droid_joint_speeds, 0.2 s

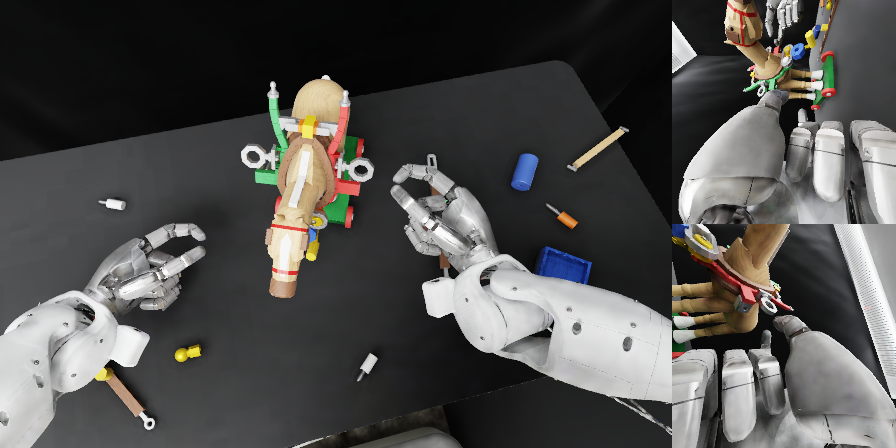R joints 48 -47 10 95 -4 -33 38, 488 -95 199, 52 80 28, -80 34 50, 16, tips -38 -88 192, -35 -109 191, -18 -80 94, 2 -81 88, 23 -81 82. L joints 73 -51 -19 67 -10 16 22, 487 193 116, 6 -100 -4, 75 7 -66, 32, tips -41 79 195, -40 119 195, -17 77 97, 3 78 91, 24 78 85. Camera 265 36 727, 33 -7 -94, -21 -98 0

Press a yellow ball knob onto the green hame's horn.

[0.00, 0.00, 0.00, 0.00, 0.00, 0.00, 0.00, 0.80, 0.000, 0.000, 0.000, 0.000, 0.000, 0.000, 0.000, 0.000, 0.000, 0.000, 0.000, 0.000, 0.000, 0.000, 0.000, 0.31, -0.51, -0.28, 0.73, -0.72, -0.74, -0.39, 0.63, 0.000, 0.000, 0.000, 0.000, 0.000, 0.000, 0.000, 0.000, 0.000, 0.000, 0.000, 0.000, 0.000, 0.000, 0.000]
